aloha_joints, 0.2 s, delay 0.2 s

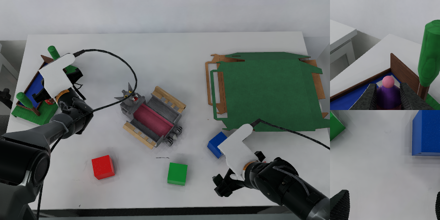R joints 37 66 -33 0 40 -4, 179 -155 89, 29 24 -93, 64 -77 0, 75. L joints -15 109 -52 -67 -51 34, 460 345 113, 75 57 -33, 60 -80 0, 23. Camera 4 -3 850, 42 1 -91, 0 -100 -1
[-0.264, 1.904, -0.907, -1.171, -0.885, 0.586, 0.24, 0.651, 1.159, -0.571, 0.006, 0.704, -0.063, 0.80]

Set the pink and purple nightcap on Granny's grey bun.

[-0.266, 1.936, -0.902, -1.143, -0.904, 0.540, 0.00, 0.651, 1.159, -0.571, 0.006, 0.704, -0.063, 0.81]
